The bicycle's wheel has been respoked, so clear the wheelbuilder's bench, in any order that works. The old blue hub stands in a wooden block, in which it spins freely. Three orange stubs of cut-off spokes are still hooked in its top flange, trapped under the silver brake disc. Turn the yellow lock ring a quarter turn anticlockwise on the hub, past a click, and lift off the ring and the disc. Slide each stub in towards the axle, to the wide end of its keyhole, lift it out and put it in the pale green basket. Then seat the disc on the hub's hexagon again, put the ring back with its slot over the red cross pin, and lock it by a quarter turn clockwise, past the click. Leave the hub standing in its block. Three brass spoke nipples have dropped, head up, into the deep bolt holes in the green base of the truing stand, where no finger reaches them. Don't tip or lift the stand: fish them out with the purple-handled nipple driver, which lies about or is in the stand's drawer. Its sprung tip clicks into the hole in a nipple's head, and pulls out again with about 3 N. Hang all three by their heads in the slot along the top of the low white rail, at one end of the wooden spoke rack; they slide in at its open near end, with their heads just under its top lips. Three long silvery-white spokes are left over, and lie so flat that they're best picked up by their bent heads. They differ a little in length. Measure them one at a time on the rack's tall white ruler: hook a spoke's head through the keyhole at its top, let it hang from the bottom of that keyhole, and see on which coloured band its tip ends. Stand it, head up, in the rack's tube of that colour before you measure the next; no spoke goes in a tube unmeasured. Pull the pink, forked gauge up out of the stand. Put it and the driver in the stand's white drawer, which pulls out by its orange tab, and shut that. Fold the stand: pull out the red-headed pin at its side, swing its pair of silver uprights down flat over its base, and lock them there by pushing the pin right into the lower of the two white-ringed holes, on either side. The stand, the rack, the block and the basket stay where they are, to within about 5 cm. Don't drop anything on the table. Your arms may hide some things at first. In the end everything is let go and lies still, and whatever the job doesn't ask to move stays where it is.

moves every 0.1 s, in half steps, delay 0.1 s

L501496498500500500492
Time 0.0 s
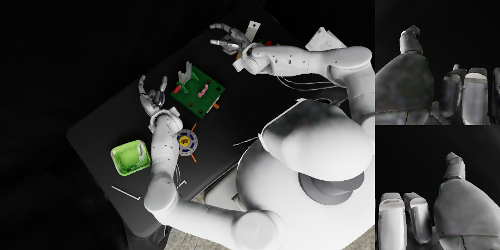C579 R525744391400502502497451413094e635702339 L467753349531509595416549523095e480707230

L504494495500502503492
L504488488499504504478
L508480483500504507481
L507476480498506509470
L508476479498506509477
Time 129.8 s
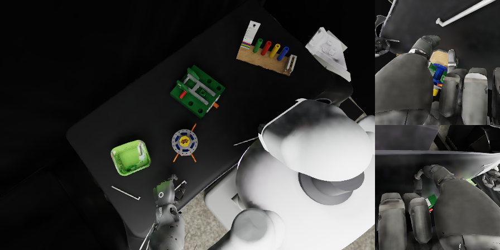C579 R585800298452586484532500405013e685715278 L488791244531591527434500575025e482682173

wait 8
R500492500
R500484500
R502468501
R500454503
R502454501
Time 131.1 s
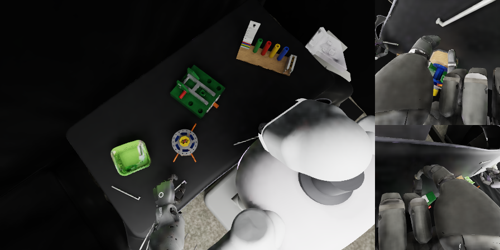C579 R585794298452586484532500405013e687713279 L488791244531591527434500575025e482682173

R502458501
R502478501
hold
hold
hold
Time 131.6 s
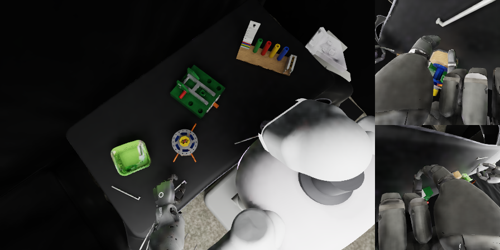C579 R585788299452586484533500405013e689709281 L488791244531591527434500575025e482682173

R498502499e499502502
R493502500497498500490e496506505
R483502500496496502490e492510511
R475504496495494504490e488516519
R470504497492494504490e484518525
R464506498490492503490e480520533
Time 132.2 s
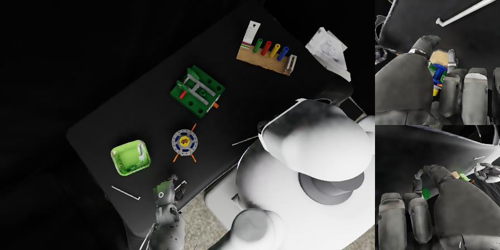C579 R581789298451585479535497407013e687712284 L488791244531591527434500575025e482682173

R460506497490488503490e476522539
R457504500490486503490e473520542
R456502502490486503490e470520547
R456500502492484501490e466516552
R458500506490482500490e462512557
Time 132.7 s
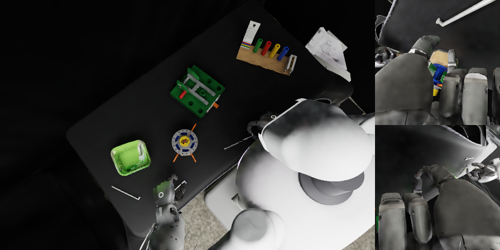C579 R570790297453581464546488412013e680717295 L488791244531591527434500575025e482682173

R460500510490482500490e462506561
R465500514492482497490e460500563
R469496522494482495490e459494564
R474494528494484495490e460486563
R479494534495484494490e462480561
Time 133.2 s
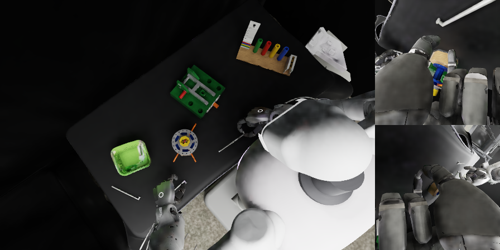C579 R561791299463578449560478423013e669717312 L488791244531591527434500575025e482682173

R484492541496486492490e461474558
R487486548497488490490e462466557
R490484553498490489490e466462552
R494482558497492490490e470460547
R497478560499494492490e473456542
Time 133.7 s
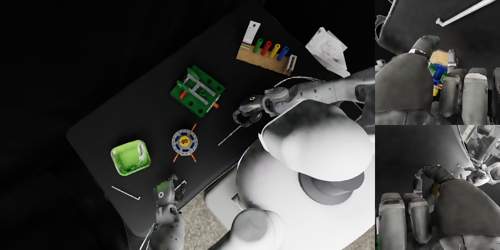C579 R558788312478577441566467432013e659707327 L488791244531591527434500575025e482682173

R499476562500496490490e477454538
R500474560499498492490e482456531
R501472558500500493490e485456526
R502472554502502494490e489458522
R503472550501502496490e492464517
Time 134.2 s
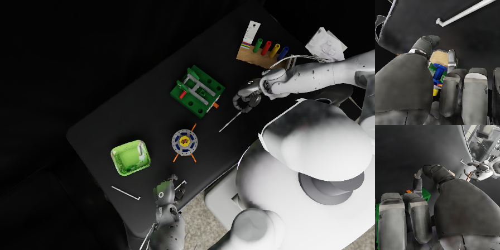C579 R559781327485578440564461433013e654696335 L488791244531591527434500575025e482682173

R503474542501502496490e493468512
R502478534500502497490e494474511
R501484526e495482506
R502492514e498490503
R501498506e499496502
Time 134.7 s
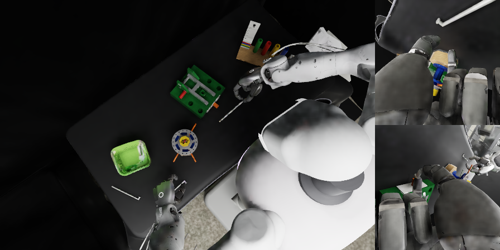C579 R559776335486578440562459433013e653690338 L488791244531591527434500575025e482682173

hold
hold
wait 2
R496504499498502499490e492500504
R483516502492500497490e467500510
R467526510488498496490e437500520
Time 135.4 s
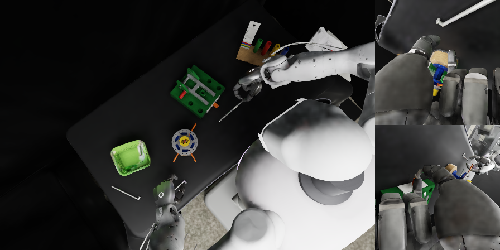C579 R559777335486577438561458433013e650690339 L488791244531591527434500575025e482682173

R452528521488498496490e412494524
R440520540492500497490e393484522
R430504560500500500490e386474515
R424486575509498502490e390468507
R425470576514498505490e404466498
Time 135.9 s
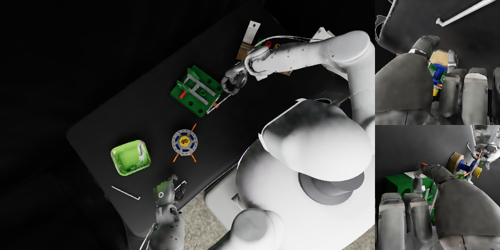C579 R545782347488574434559452435013e626686344 L488791244531591527434500575025e482682173

R435464564514498505490e425470494
R457472540509498504490e455480494
R483488512e484492498
R498498503
hold
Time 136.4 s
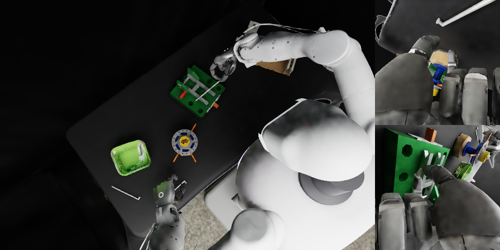C579 R533776358486578439561459433013e611681343 L488791244531591527434500575025e482682173

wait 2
R500504500
R500506500
R499514502500500503490
R498520503
R499522502500498503490
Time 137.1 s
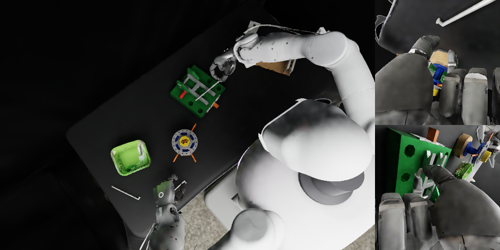C579 R533778359485578439562460433013e611683342 L488791244531591527434500575025e482682173

R498522503
R498522503499500502490
R499518502498500503490
R500510500
hold
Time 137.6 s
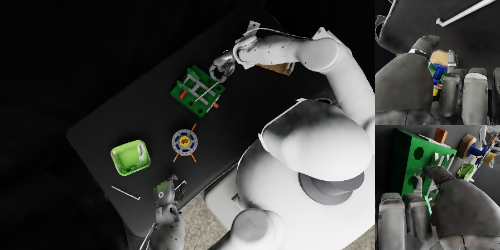C579 R533783360484577439563461433013e609689341 L488791244531591527434500575025e482682173

R500500500500500500514
R500500500500500500512
R500500500500500500508
hold
hold
